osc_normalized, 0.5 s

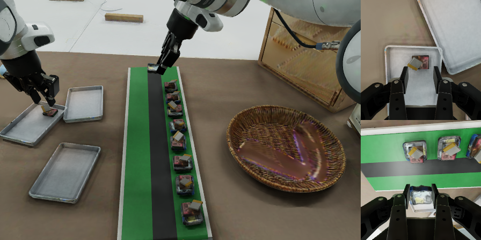R 700 20 111, -1 42 -91, -100 -4 0, 36. L 603 328 56, 17 -4 -98, -25 -97 0, 41. Camera 6 -17 516, 75 -3 -66, -1 -100 3

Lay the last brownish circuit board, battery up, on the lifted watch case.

[0.000, 0.000, 0.000, 0.000, 0.000, 0.000, 1.00, -0.036, 0.017, -0.117, 0.001, 0.000, -0.015, 0.06]
